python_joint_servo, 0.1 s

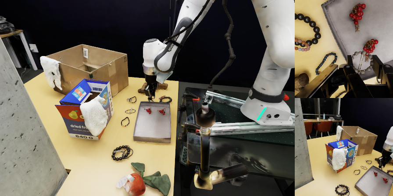R joints -15 34 5 -121 -8 154 16, 553 -85 102, -3 0 -100, 31 95 -1, 37. Camera 404 752 683, 17 -80 -57, -98 -21 0
arm.servo_j([-0.254, 0.600, 0.088, -2.118, -0.148, 2.691, 0.273])
arm.gripper.move(0.037)

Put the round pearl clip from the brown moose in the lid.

arm.servo_j([-0.180, 0.572, 0.080, -2.162, -0.127, 2.732, 0.401])
arm.gripper.move(0.000)
